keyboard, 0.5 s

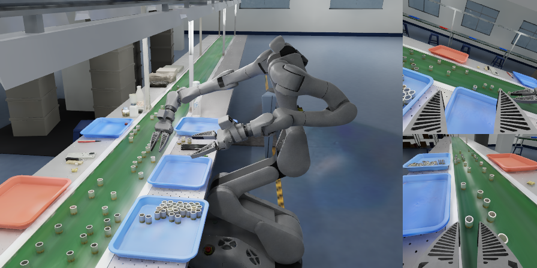R -241 766 1868, -25 62 -75, -95 0 32, 41. L -34 618 1537, -93 35 13, 2 -31 95, 118. Camera 819, 0 34 94, 100 0 0

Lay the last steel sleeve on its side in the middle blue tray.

R> a9 f25 s24
